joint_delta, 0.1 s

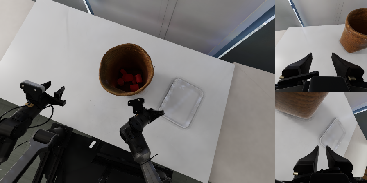R joints 51 95 -69 -31 66 23, 300 -123 157, 43 -26 -87, 50 -73 47, 23. L joints 2 43 -35 2 36 -2, 243 313 245, 79 9 -60, 4 -99 -10, 62. Camera 243 -74 843, 18 7 -98, 37 -93 0

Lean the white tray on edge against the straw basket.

R506543539456475556499 L500500500500500500501
